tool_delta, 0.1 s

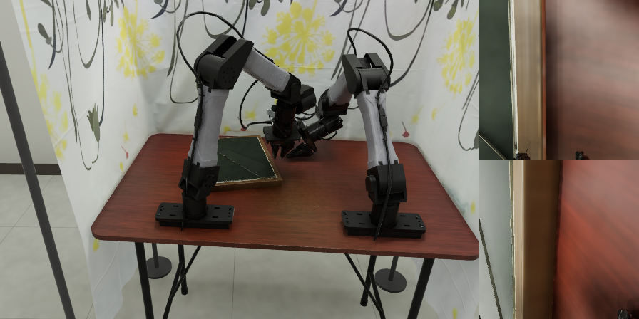R 155 643 1239, -87 48 -12, 47 88 10, 62. L 121 618 1146, -6 97 24, 99 2 16, 22. Camera 679, 0 48 87, 100 0 0

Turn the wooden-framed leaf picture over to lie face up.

R493507513504497504499 L497494512504501501499
